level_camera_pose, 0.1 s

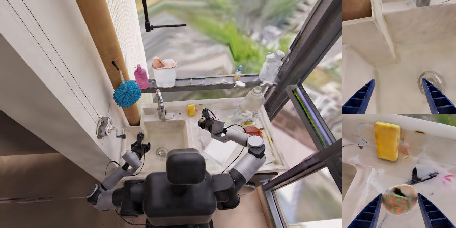R 216 1212 757, -18 68 71, 95 -6 31, 55. L -243 1231 583, 8 68 73, 99 1 -11, 73. Camera 1293, -2 83 56, 100 3 0
R554803439482568571595494531055 L439808396508568573599501489073

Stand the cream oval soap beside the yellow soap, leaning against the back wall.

R556804449499556583600495505014 L439808396508568573599501489074
